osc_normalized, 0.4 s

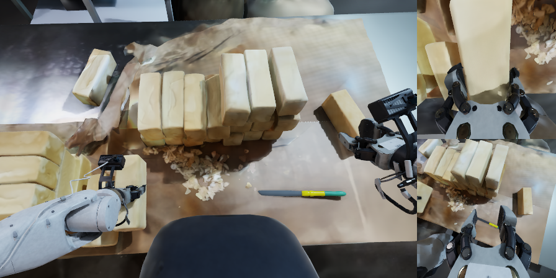R 375 -328 444, 73 27 -63, 35 -94 1, 48. L 333 255 146, 42 -2 -91, -1 -100 2, 89. Camera 168 1 922, 39 -2 -92, -4 -100 0

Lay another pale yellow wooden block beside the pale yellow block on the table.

[0.000, 0.000, 0.000, 0.000, 0.000, 0.000, 0.21, -0.067, 0.059, -0.238, -0.001, 0.000, -0.002, -0.42]
